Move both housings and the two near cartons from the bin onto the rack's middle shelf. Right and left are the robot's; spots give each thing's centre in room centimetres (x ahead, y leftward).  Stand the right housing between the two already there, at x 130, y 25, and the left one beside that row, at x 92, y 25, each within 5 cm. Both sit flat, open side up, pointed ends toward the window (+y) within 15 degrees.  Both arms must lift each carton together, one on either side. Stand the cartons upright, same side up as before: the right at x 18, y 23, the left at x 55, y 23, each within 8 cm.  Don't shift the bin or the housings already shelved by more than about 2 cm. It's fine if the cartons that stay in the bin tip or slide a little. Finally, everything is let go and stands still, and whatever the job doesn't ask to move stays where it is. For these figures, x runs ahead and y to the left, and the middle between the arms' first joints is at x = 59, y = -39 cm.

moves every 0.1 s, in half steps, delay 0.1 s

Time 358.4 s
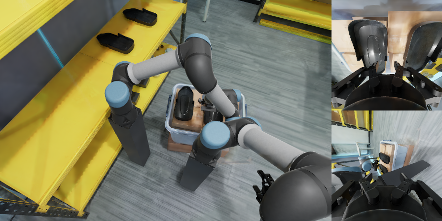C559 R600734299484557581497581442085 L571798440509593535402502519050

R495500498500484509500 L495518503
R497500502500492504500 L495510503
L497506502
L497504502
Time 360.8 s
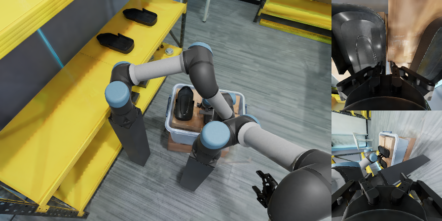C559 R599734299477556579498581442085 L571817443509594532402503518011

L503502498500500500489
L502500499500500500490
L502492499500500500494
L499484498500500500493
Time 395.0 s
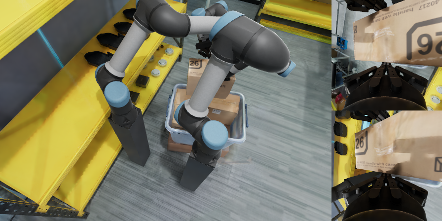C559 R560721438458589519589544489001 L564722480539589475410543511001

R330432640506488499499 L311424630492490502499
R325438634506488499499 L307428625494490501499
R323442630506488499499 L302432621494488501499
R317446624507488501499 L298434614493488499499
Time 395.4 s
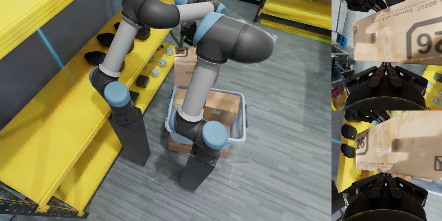C559 R540713454458589519590544495001 L542715496539588475409542506001

R314450619507488501499 L293438610493486499499
R310452612507488501499 L290440603495486498499
R309456606507488501499 L287442598496486500499
R307458598507488501499 L284444588496484500499
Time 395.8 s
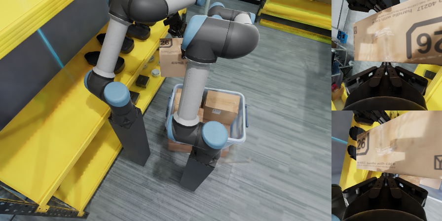C559 R518706468457588519590544500001 L517709510541588475409542500001

R305460590507486501499 L279444579496484500499
R302464580509486500499 L276448570497482499499
R300466572509484500499 L272452560497480499499
R301470562510484501499 L268456548497478499499
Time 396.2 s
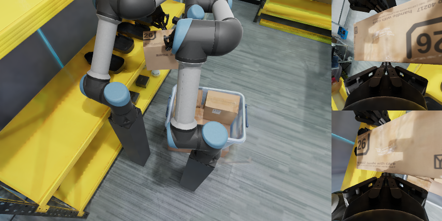C559 R495701478456588520590544507001 L491703520542588477409542493001

R299474554510482501499 L265460539497478499499
R301480542511482503499 L263464526497476499499
R301484533513480502499 L262468515497474499499
R303492520513478502499 L261476502497472499499
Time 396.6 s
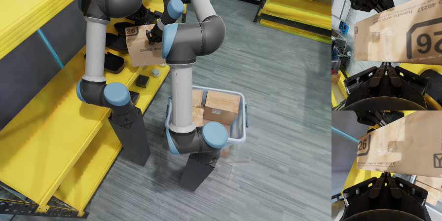C559 R470697484454586520588544516001 L463699525545587481411542485001

R304496510513476502499 L261482490496470500499
R307502497513474502499 L262488474496468500499
R311506488514474504499 L262490463495466498499
R316508474514472504499 L264494446493466499499
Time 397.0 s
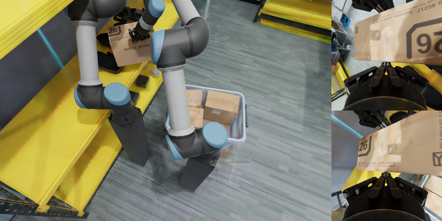C559 R447696485451585520586544527001 L435698525547587486413542473001

R320510465514470504499 L268494432492464498499
R327510452515468506499 L273496416492464498499
R331510443513466507499 L277496404491462496499
R338510430513466507499 L285496388491462496499
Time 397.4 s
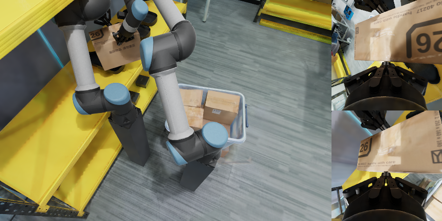C559 R425696480446583518580543540001 L407698517549587490419542460001

R342510421511464508499 L290494376490462494499
R348510411511464508499 L299494364490462494499
R354510402511464508499 L307494353489462492499
R361510394511462508499 L316494341491460491499
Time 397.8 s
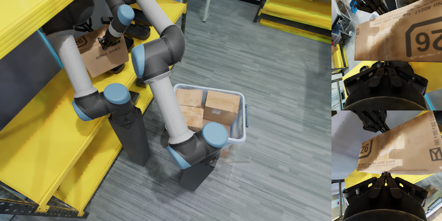C559 R407696469442580513572544554001 L382698503552585495427542446001

R369512387509462509499 L325496332491460491499
R376516379508462507499 L333502323492460493499
R381522376507460508499 L343508315494458494499
R389528370506460506499 L353514309495458496499
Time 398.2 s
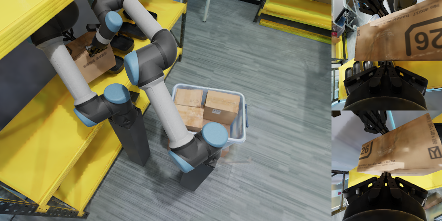C559 R391697455437578507561543566001 L360698484555584502438542434001

R391532366505460504499 L359518304496458497499
R397536360505460504499 L368522299500456500499
R401540358505460504499 L373524296501456502499
R406542355503460505499 L382526291502454503499
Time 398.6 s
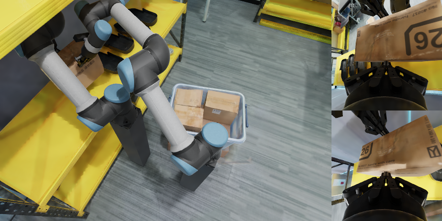C559 R378700439436576498548543576001 L343701461554583511451542423001

R407542353503460505499 L387526288501454506499
R412542350504462507499 L394528284503452510499
R414542349502462508499 L399528281503450510499
R416542348503462510499 L403528279502450512499
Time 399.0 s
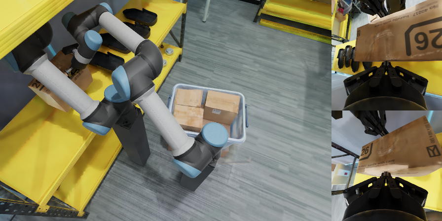C559 R368704421435575488534543584001 L329704437548585522465542416001

R417542347504462511499 L408528277503448514499
R419542346503462514499 L412526275504448516499
R419542346504462516499 L416526274503446517499
R418540344503462519499 L418524273503446519499
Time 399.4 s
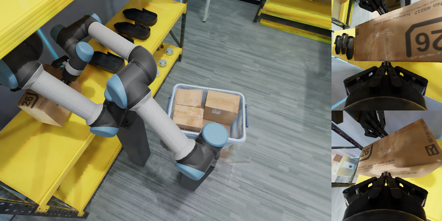C559 R358708402434572479518543588001 L317708411536587533481542411001

R417538342502464520499 L421522271502444520499
R415536339501466522499 L423520271500444521499
R414534337501468522499 L425518270500446521499
R416530341499470523499 L430514278498448522499
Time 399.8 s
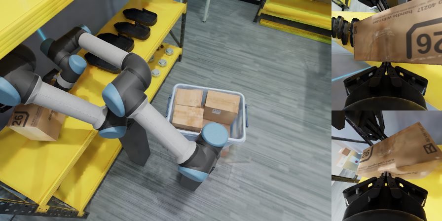C559 R348711383432567470502543590001 L306711384520589540498541409001

R418526344499472523499 L433512288498452522499
R425530361498476522499 L441516311499458519499
R433532375499480519499 L450520331498462517499
R448546406499486514499 L464534374498472513499
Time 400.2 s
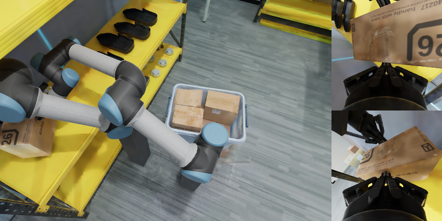C559 R339714366430560462488543590001 L298713360504591542511541410001

R463556434499490510499 L477546410499480507499
R477558458498494505499 L490548444499488503499
R486556476 L496548468500492500499
R492548486 L501538481
